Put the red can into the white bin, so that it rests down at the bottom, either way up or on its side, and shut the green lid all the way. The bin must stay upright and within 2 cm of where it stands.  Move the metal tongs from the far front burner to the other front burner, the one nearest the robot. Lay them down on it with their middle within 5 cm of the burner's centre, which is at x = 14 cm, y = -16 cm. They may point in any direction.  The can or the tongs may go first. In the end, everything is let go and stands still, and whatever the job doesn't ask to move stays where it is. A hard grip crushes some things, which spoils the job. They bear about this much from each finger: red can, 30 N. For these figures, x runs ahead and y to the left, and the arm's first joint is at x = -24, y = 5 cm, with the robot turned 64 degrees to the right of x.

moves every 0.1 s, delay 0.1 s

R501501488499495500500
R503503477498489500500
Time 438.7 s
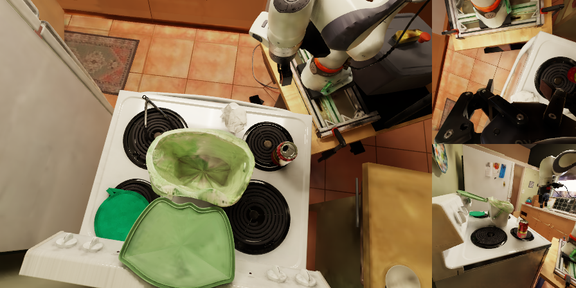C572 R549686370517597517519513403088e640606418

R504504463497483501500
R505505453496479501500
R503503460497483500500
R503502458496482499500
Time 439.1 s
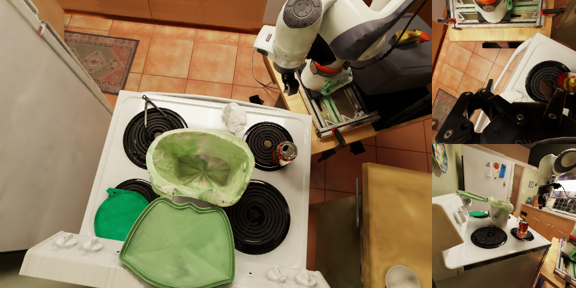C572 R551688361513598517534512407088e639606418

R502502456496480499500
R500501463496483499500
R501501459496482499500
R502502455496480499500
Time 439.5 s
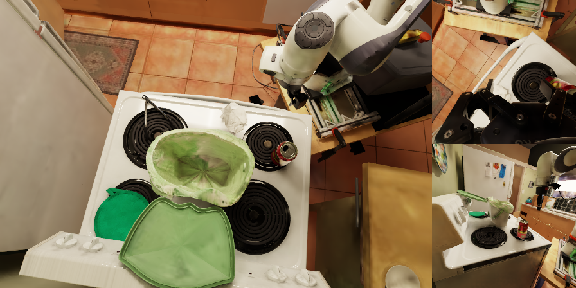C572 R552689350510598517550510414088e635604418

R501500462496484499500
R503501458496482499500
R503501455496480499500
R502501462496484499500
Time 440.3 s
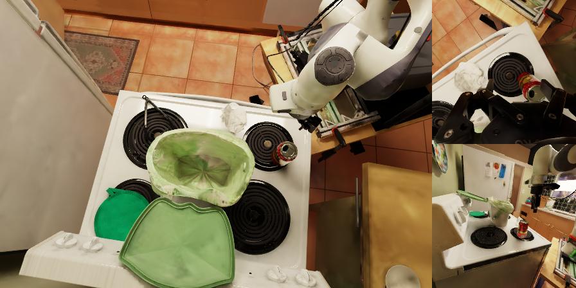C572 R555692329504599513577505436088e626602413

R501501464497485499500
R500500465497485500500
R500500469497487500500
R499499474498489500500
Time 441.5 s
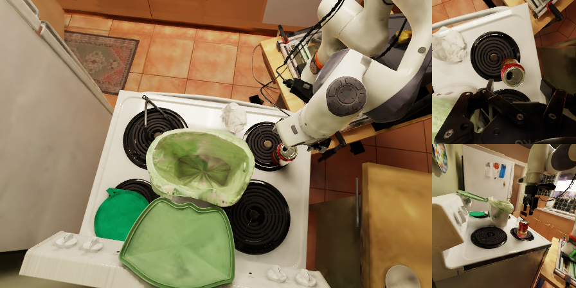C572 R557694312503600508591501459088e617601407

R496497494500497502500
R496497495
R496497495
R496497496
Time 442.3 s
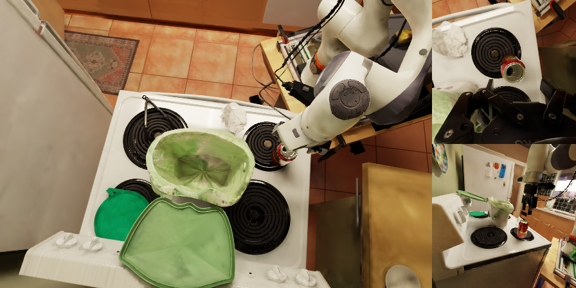C572 R556693310501600508592503461088e616601406

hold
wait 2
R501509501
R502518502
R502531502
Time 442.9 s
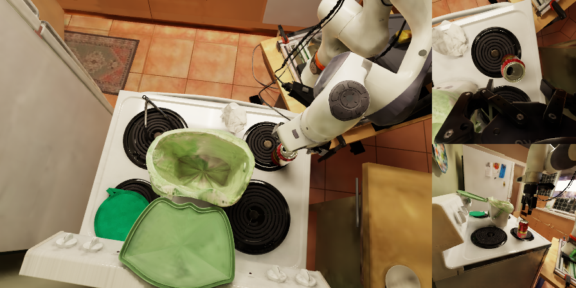C572 R556694309501600508592502462088e616601405

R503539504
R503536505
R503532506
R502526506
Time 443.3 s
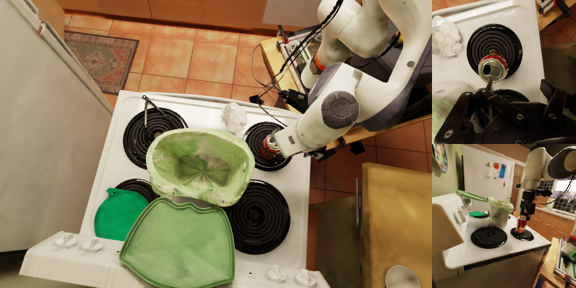C572 R557703309501600508593502463088e614601403

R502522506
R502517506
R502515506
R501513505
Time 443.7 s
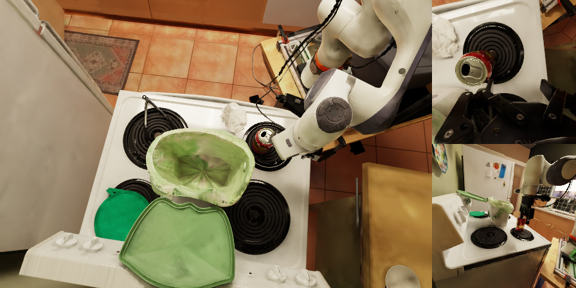C572 R557709310502600508593502463088e612601402

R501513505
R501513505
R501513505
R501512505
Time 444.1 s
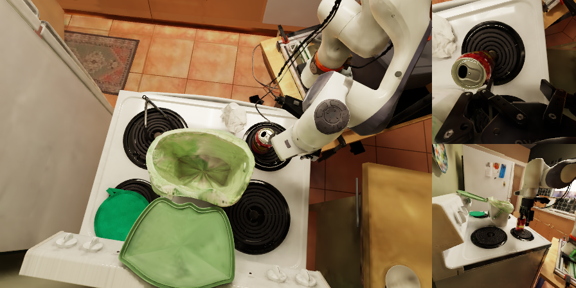C572 R557712310501600508593502464088e612601401

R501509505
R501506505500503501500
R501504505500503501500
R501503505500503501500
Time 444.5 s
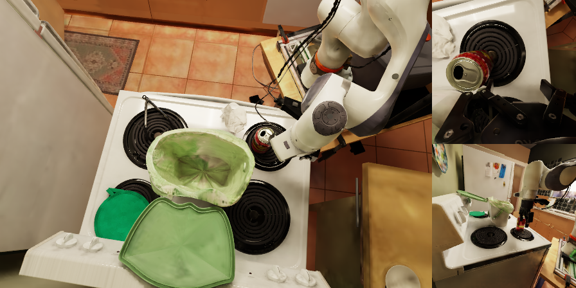C572 R557714310502600508593502464088e611601401

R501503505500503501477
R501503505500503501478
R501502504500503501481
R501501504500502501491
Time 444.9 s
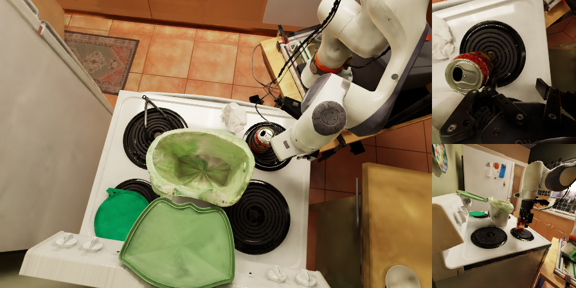C572 R557715310502600508593502462070e611601401

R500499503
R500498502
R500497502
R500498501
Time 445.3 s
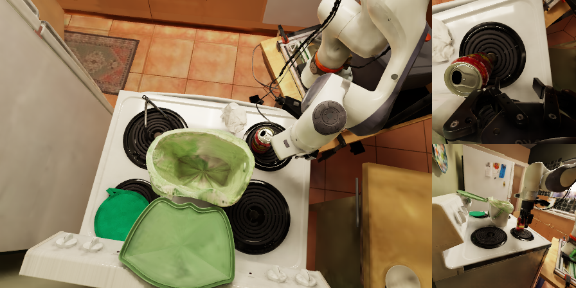C572 R557715311501600508592502461065e611601401

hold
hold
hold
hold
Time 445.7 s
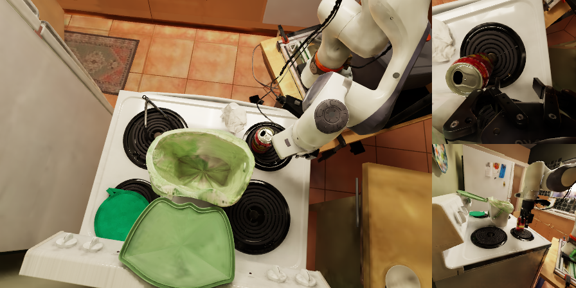C572 R557714311501600508592503461065e613601402

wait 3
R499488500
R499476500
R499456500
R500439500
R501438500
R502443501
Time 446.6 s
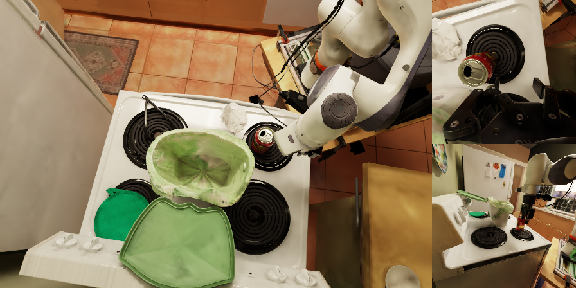C572 R557704311499600508592504461065e615601404

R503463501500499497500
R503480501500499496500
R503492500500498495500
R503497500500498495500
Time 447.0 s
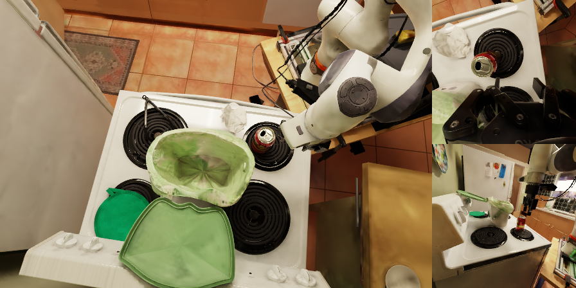C572 R557693311497600508591506460065e619601407

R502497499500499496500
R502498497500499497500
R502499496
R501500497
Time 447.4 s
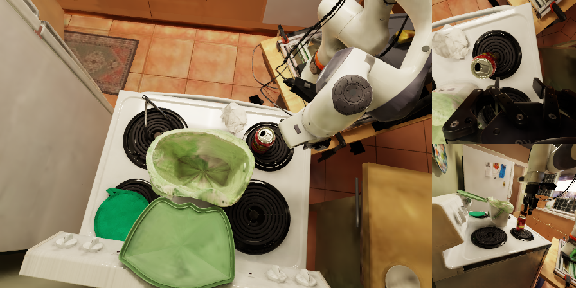C572 R557692312500600508592503461065e618601407

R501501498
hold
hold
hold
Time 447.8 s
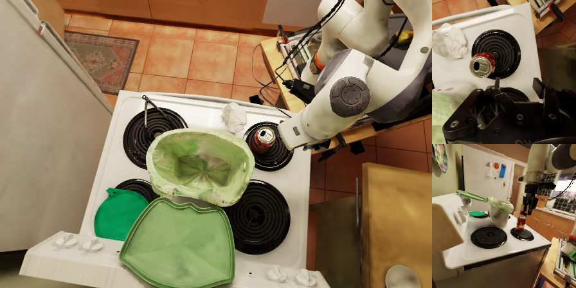C572 R557693311501600509592502461065e617601406

hold
R491502507498500500522
R481505513497500501522
R470509521496500501519
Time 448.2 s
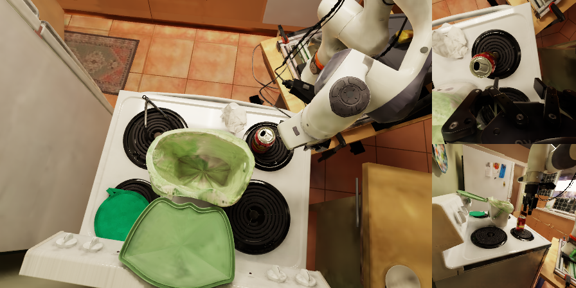C572 R556693312501600508592502462073e617601407

R464513526494500501510
R461516529493500502500
R465524527493501503500
R471530524494501503500
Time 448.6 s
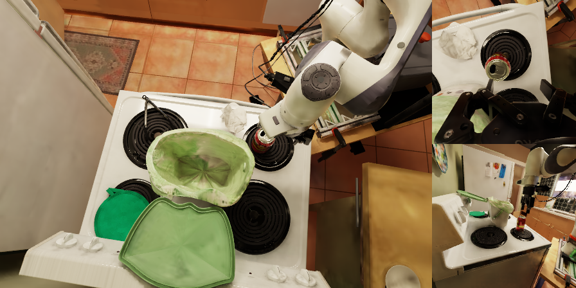C572 R546696317503600504592499462088e616600407

R482527518496500503500
R491528512497500503500
R495526506498500503500
R497526503498500503500
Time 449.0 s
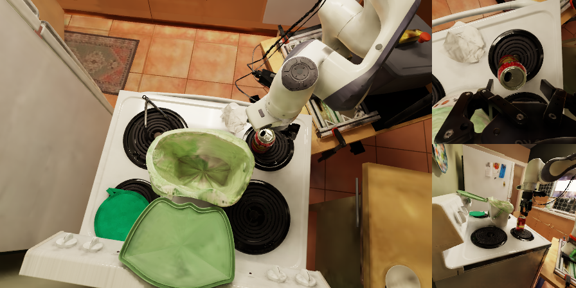C572 R541703322502600502592499461087e615600408

R497522502
R497519501
R498517501
R498515500
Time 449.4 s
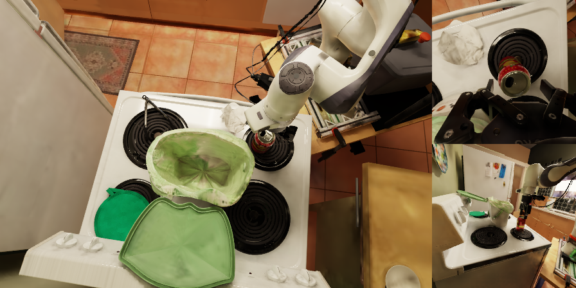C572 R540708323502600501592499461087e614600407

R498515501
R498515501
R498515501
R498513501
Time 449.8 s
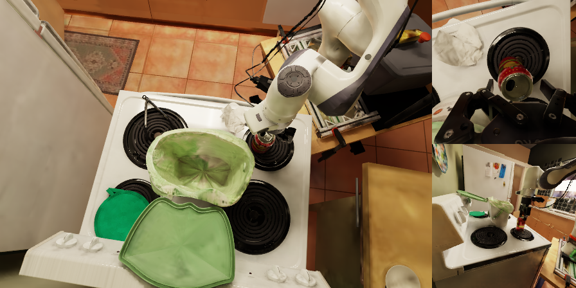C572 R540712323502600501592498461087e613600406

R498510501
R498507501
R498505501
R498504501
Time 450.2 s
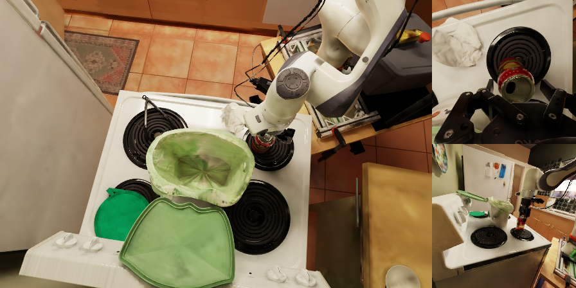C572 R540713323502600501592498461087e612600405

R498504502499500502478
R498502503500500502478
R498500503500500501481
R499499502500500501491
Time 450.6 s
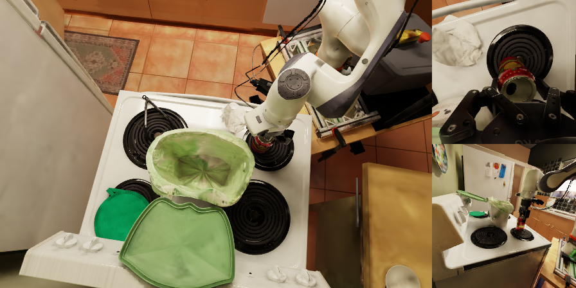C572 R540715322501600500592499461071e612600405

R500498502
R500499502
R500498501
hold
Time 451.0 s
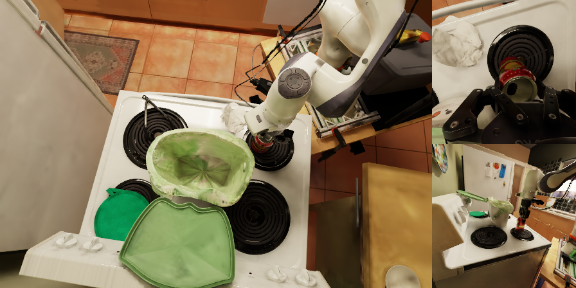C572 R540715323500600500592500461066e613600405

hold
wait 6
R500488500
R500476500
R500456501
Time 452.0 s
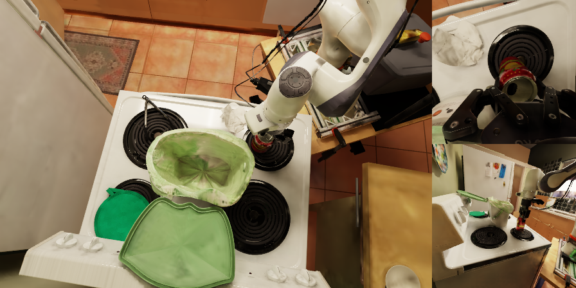C572 R540714323500600500592500461066e614600406

R501440501
R500439500
R500444500
R500464500
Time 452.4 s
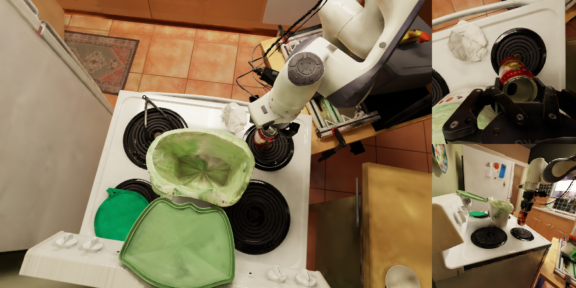C572 R540699323498600500592502461066e618601409

R500482500
R499494500500500497500
R499499500501500496500
R499499499501500496500
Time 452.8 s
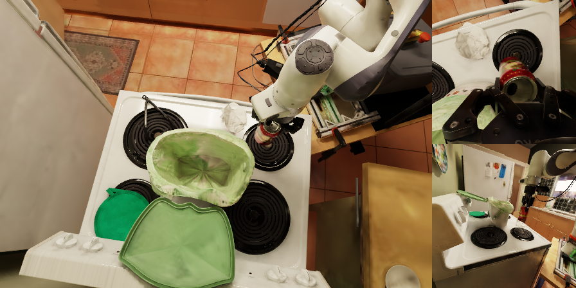C572 R540693323497600500592502461066e621601411

R499499499500500497500
R499498497
R499499496
R501499496
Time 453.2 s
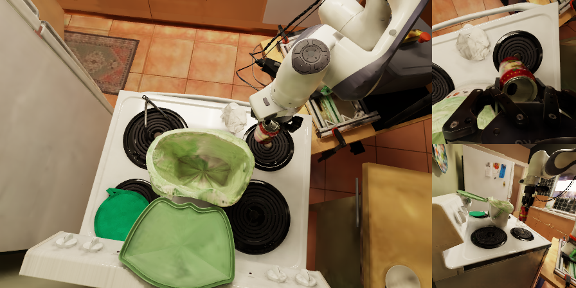C572 R539693324499600500592501461066e620601411

R502500496
R503500497
R503500498
R503500499
